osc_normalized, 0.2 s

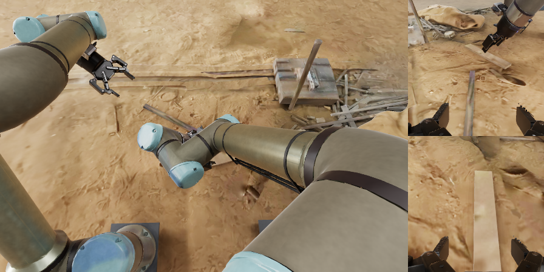R 323 -11 66, 12 -54 -83, -97 -24 1, 83. L 556 302 169, -40 -73 -55, -87 49 -1, 87. Camera 72 23 809, 40 -2 -92, -2 -100 1

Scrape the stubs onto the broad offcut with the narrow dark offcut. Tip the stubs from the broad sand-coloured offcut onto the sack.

[0.117, 0.000, 0.156, -0.001, -0.012, 0.002, -1.00, 0.000, 0.000, 0.000, 0.000, 0.000, 0.000, -1.00]
